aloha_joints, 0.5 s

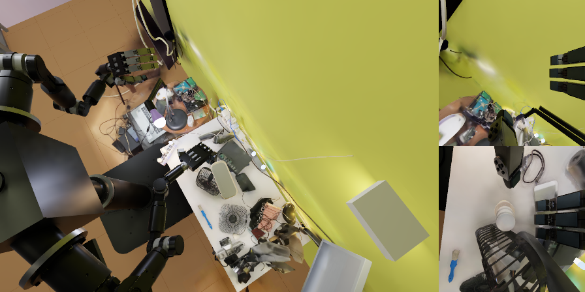R joints 116 -89 -146 -47 119 -46 -101, 398 -61 48, -24 -29 -93, -91 41 10, 66, tips -112 -57 137, -124 -131 137, -99 -150 138, -76 -169 130. L joints -72 -79 -159 72 -138 -111 -36, 416 444 295, 78 2 -63, 63 -1 78, 114, tips -112 41 144, -161 174 130, -136 197 129, -109 216 121. Camera 393 -329 1278, 13 22 -97, 85 -52 0
[-1.260, -1.373, -2.770, 1.252, -2.400, -1.939, -0.627, 1.00, -0.112, 0.041, 0.144, -0.161, 0.174, 0.130, -0.136, 0.197, 0.129, -0.109, 0.216, 0.121, 2.026, -1.547, -2.541, -0.817, 2.081, -0.803, -1.769, 0.58, -0.112, -0.057, 0.137, -0.124, -0.131, 0.137, -0.099, -0.150, 0.138, -0.076, -0.169, 0.130]

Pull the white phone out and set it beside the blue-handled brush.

[-1.262, -1.375, -2.770, 1.261, -2.399, -1.934, -0.633, 1.00, -0.112, 0.041, 0.144, -0.161, 0.174, 0.130, -0.135, 0.196, 0.130, -0.109, 0.215, 0.122, 2.094, -1.583, -2.590, -0.638, 1.957, -0.762, -1.681, 0.24, -0.111, -0.067, 0.129, -0.099, -0.100, 0.128, -0.075, -0.117, 0.129, -0.053, -0.137, 0.121]
